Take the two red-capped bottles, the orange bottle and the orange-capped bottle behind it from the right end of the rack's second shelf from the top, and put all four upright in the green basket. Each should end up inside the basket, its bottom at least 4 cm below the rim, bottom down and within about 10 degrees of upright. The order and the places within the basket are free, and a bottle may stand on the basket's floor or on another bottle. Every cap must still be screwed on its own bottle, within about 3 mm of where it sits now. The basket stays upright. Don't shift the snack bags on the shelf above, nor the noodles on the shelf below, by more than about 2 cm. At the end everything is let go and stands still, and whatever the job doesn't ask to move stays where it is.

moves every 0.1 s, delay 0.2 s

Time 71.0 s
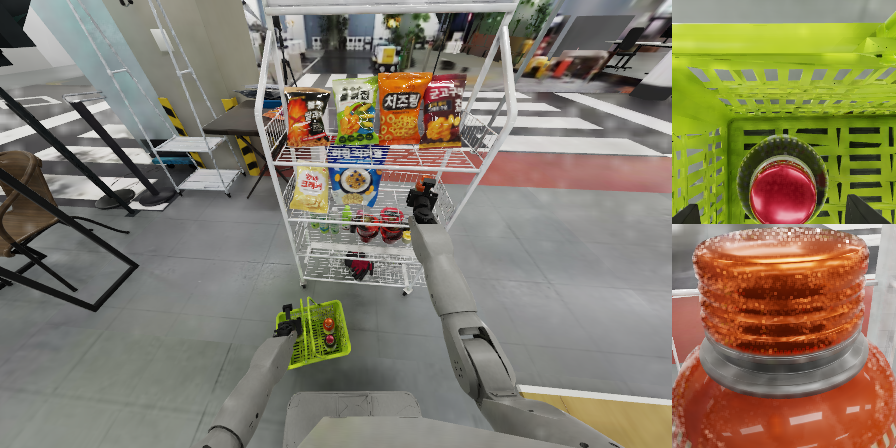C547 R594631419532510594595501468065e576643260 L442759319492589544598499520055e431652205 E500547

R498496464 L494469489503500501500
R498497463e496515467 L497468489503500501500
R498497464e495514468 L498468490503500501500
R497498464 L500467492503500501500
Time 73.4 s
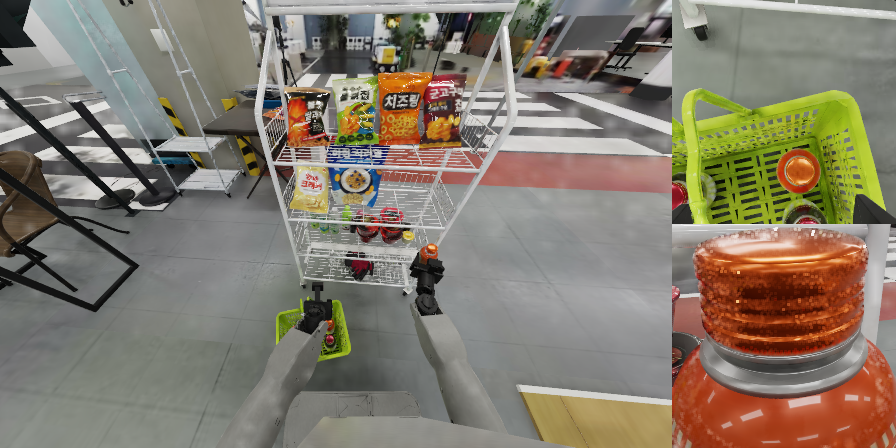C547 R591670359533498594594500467065e576655200 L484704325501582557600500499061e436653197 E500547

R491531494503500500490e487502502 L534493513500506500500e508505524
R490531494503501500490e486502503 L533492514500506500500
R488531495 L531493514500505501500
R489529497503500500490 L535492513500505500500
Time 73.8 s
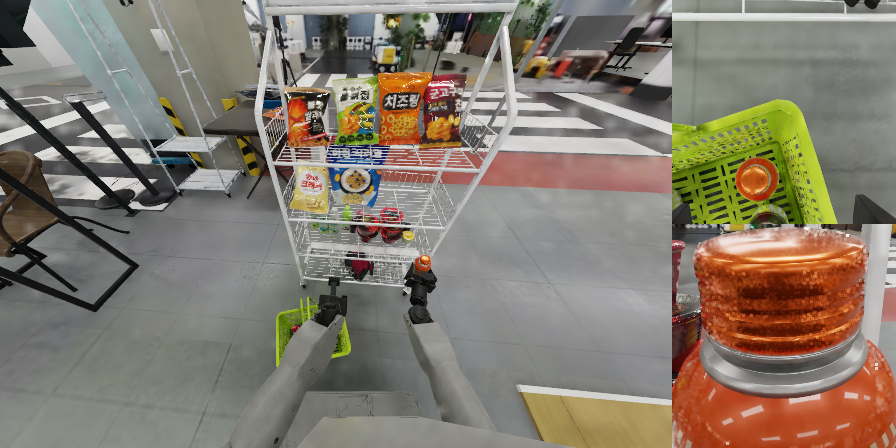C547 R588684355533495594594500467065e573656200 L498701329505583556600500490061e441654205 E500547

R488528498504500499490 L537493512500506500500
R487528498 L534493513500506500500e511502525
R486529498 L533493513500505500500e510501527
R483528498503500500490 L533492514500505500500
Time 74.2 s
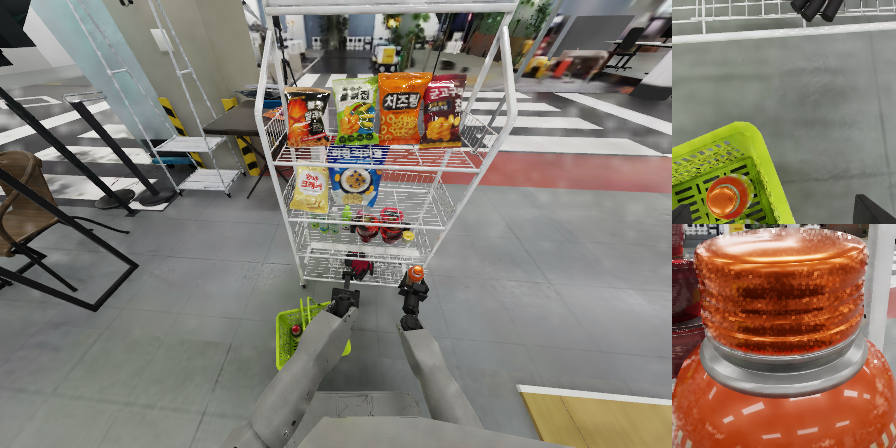C547 R585698353534493594594500466065e569656203 L512699334510583555598500483061e448655213 E500547

R483527499503500500490 L532492514500505500500
R480526499503500500490 L535492512499506500500
R479525499503500500490 L537493511499506500500
R477525499e493501520 L536494511500505499500
